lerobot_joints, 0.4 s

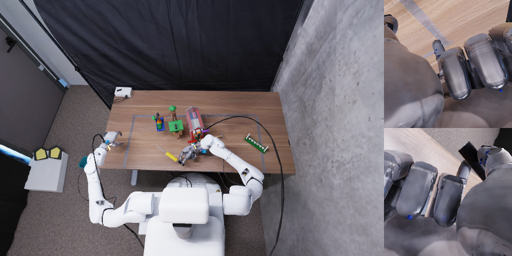R joints -29 -37 -51 -110 7 -37 57, 317 67 94, -83 39 -40, -52 -27 81, 14, tips -53 -151 231, -51 -173 231, -28 -145 135, -6 -146 132, 13 -153 122. L joints 76 48 -26 -86 43 -29 -17, 490 519 109, 19 -1 -98, 94 28 18, 52, tips -76 136 219, -76 199 220, -37 152 123, -16 154 122, 3 162 113. Camera -103 -32 1455, 46 2 -89, 1 -100 -2
{"right_j1.pos": -29.0, "right_j2.pos": -36.6, "right_j3.pos": -50.9, "right_j4.pos": -109.8, "right_j5.pos": 6.7, "right_j6.pos": -37.1, "right_j7.pos": 56.7, "right_grip.pos": 14, "right_thumb_x.pos": -53.1, "right_thumb_y.pos": -150.8, "right_thumb_z.pos": 231.0, "right_index_x.pos": -51.2, "right_index_y.pos": -172.6, "right_index_z.pos": 231.4, "right_middle_x.pos": -27.8, "right_middle_y.pos": -145.1, "right_middle_z.pos": 135.3, "right_ring_x.pos": -6.3, "right_ring_y.pos": -146.4, "right_ring_z.pos": 131.6, "right_little_x.pos": 12.8, "right_little_y.pos": -152.7, "right_little_z.pos": 122.5, "left_j1.pos": 76.2, "left_j2.pos": 48.2, "left_j3.pos": -26.5, "left_j4.pos": -86.0, "left_j5.pos": 42.9, "left_j6.pos": -28.6, "left_j7.pos": -17.0, "left_grip.pos": 54, "left_thumb_x.pos": -75.6, "left_thumb_y.pos": 136.4, "left_thumb_z.pos": 219.2, "left_index_x.pos": -75.6, "left_index_y.pos": 199.3, "left_index_z.pos": 220.1, "left_middle_x.pos": -36.6, "left_middle_y.pos": 151.7, "left_middle_z.pos": 123.2, "left_ring_x.pos": -15.8, "left_ring_y.pos": 154.2, "left_ring_z.pos": 121.6, "left_little_x.pos": 3.3, "left_little_y.pos": 161.7, "left_little_z.pos": 113.4}

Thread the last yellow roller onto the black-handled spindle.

{"right_j1.pos": -29.0, "right_j2.pos": -36.6, "right_j3.pos": -50.9, "right_j4.pos": -109.8, "right_j5.pos": 6.7, "right_j6.pos": -37.1, "right_j7.pos": 56.7, "right_grip.pos": 0, "right_thumb_x.pos": -53.3, "right_thumb_y.pos": -150.6, "right_thumb_z.pos": 231.1, "right_index_x.pos": -51.1, "right_index_y.pos": -172.5, "right_index_z.pos": 231.4, "right_middle_x.pos": -27.8, "right_middle_y.pos": -145.1, "right_middle_z.pos": 135.2, "right_ring_x.pos": -6.3, "right_ring_y.pos": -146.4, "right_ring_z.pos": 131.6, "right_little_x.pos": 12.8, "right_little_y.pos": -152.7, "right_little_z.pos": 122.5, "left_j1.pos": 68.4, "left_j2.pos": 48.1, "left_j3.pos": -22.1, "left_j4.pos": -78.3, "left_j5.pos": 44.2, "left_j6.pos": -21.3, "left_j7.pos": -20.2, "left_grip.pos": 57, "left_thumb_x.pos": -75.7, "left_thumb_y.pos": 136.3, "left_thumb_z.pos": 219.2, "left_index_x.pos": -75.6, "left_index_y.pos": 199.3, "left_index_z.pos": 220.1, "left_middle_x.pos": -36.6, "left_middle_y.pos": 151.7, "left_middle_z.pos": 123.2, "left_ring_x.pos": -15.9, "left_ring_y.pos": 154.3, "left_ring_z.pos": 121.5, "left_little_x.pos": 3.3, "left_little_y.pos": 161.8, "left_little_z.pos": 113.4}
